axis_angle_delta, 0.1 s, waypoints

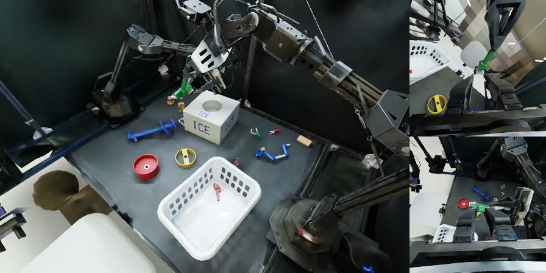R 6 -20 386, -12 75 -65, 99 14 -1, 11. L 47 6 307, -99 -14 0, -9 66 75, 25. Camera -345 -354 654, 54 42 -73, 62 -79 0

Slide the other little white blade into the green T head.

right position: -0.1 0.0 -0.1; rotation: -0.96 -0.22 0.18 0.5; gripper: 0.0
left position: 0.5 0.1 0.0; rotation: 0.82 0.41 -0.39 1.0; gripper: 0.0
